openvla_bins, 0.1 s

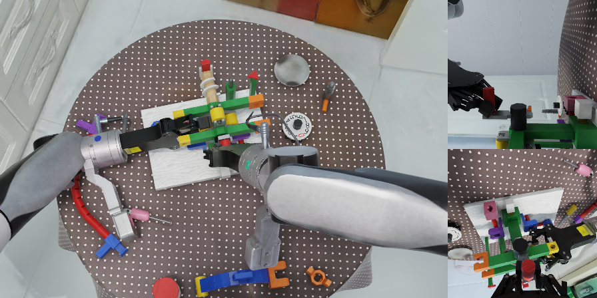R 4 1 960, -31 -15 94, -95 11 -30, 16. L -36 -37 1034, 97 -23 -1, 8 30 95, 22. Camera 1075, 0 -32 -95

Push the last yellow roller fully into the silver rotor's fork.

128 128 128 128 128 128 0 128 128 128 128 128 128 0
